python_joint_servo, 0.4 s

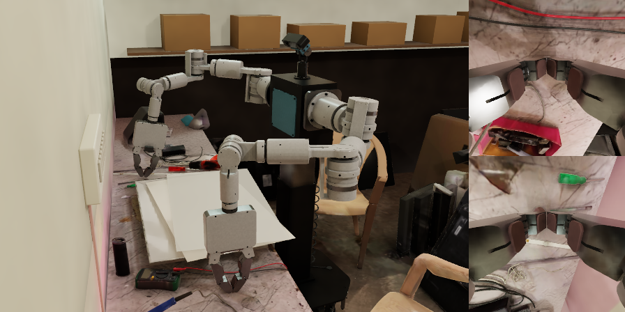R joints 4 54 -5 -65 87 78 -57, 639 -433 23, 23 -2 -97, 97 -9 23, 15. L joints -6 43 8 -76 -95 88 68, 553 562 4, -1 0 -100, -99 14 1, 15. Torso joints 169. Base. Camera 975 1635 876, -35 -87 -34, -93 37 0
right.servo_j([0.063, 0.941, -0.093, -1.133, 1.515, 1.356, -0.995])
right.gripper.move(0.015)
left.servo_j([-0.102, 0.754, 0.139, -1.322, -1.660, 1.537, 1.180])
left.gripper.move(0.015)
torso.move(0.169)
base.move(0.000, 0.000, 0.000)

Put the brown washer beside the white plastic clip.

right.servo_j([0.059, 0.942, -0.095, -1.133, 1.512, 1.350, -0.992])
base.move(0.000, 0.000, 0.001)
